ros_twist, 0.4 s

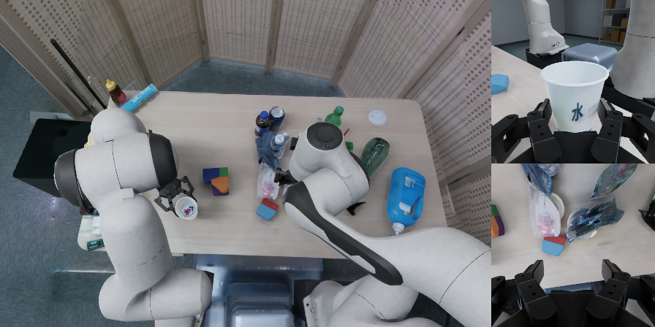R 317 -84 258, 0 0 -100, -10 -99 0, 71. L 265 265 88, -67 -69 -29, -72 70 0, 56. Camera 39 54 1104, 37 2 -93, 8 -100 1

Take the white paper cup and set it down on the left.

right_twist: {linear: {x: 0.000, y: 0.000, z: 0.000}, angular: {x: 0.00, y: 0.00, z: 0.00}}
right_gripper: {position: 0.071}
left_twist: {linear: {x: -0.011, y: 0.078, z: -0.047}, angular: {x: -0.01, y: 0.02, z: -0.23}}
left_gripper: {position: 0.056}
